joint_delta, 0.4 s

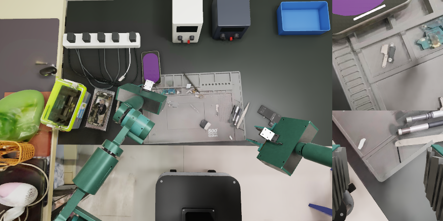R joints -74 78 70 -91 26 80 -20, 429 -143 123, 22 33 -92, 82 -57 0, 44. L joints 42 95 -65 -30 -10 50 -15, 600 221 51, 40 -16 -90, -34 -94 2, 80. Camera 421 140 814, 13 3 -99, 1 -100 -3

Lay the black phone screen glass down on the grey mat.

R500500500500500500500501 L580430450341497680451501
